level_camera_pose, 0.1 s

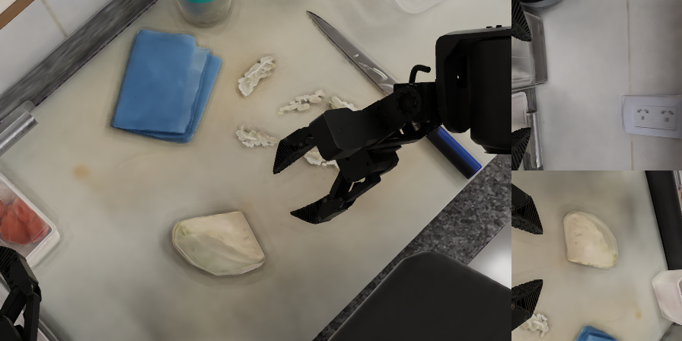R 40 1006 199, -62 74 -26, -37 2 93, 57. L -357 870 97, -57 24 78, 81 1 59, 95. Camera 1065, 0 98 22, 100 0 0
R510752300438574474463502593057 L411717274443524578581501559095

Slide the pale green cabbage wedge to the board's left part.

R505752299443572460442500581059
